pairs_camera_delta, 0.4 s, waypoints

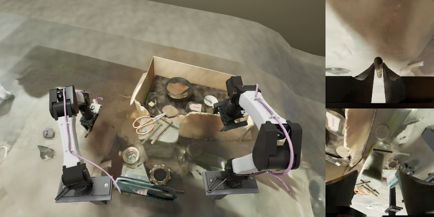R 266 58 899, 6 42 90, 27 87 -42, 86. L -454 127 1194, -2 59 81, 95 25 -16, 17. Camera 1133, 0 -56 -83

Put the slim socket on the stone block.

R: position x=+93 y=+12 z=-12 rotation rx=+1.5 ry=-1.9 rz=-2.8 grip=+1 | L: position x=-1 y=-9 z=-4 rotation rx=+1.2 ry=+0.0 rz=+0.0 grip=-17
